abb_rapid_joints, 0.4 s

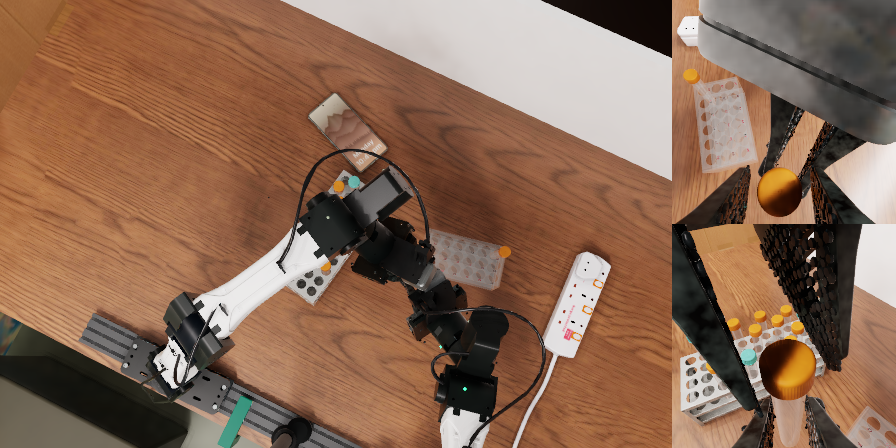R joints 12 75 47 -3 -44 -22, 334 -61 231, 47 80 -37, 86 -51 -1, 15. L joints -29 113 117 -72 40 56, 338 -56 272, -4 -68 -73, -100 4 2, 32. Camera 159 -11 1470, 16 8 -98, 44 -90 0
T_ROB_R: MoveAbsJ [11.6,75.4,46.7,-2.6,-44.0,-22.1], vmax, fine, tool0;
T_ROB_R: g_MoveTo 14.5;
T_ROB_L: MoveAbsJ [-29.5,113.2,117.3,-72.4,39.7,56.5], vmax, fine, tool0;
T_ROB_L: g_MoveTo 32.1;

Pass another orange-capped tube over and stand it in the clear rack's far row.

T_ROB_R: g_MoveTo 9.5;
T_ROB_L: MoveAbsJ [-29.4,113.4,117.8,-73.1,39.5,56.7], vmax, fine, tool0;
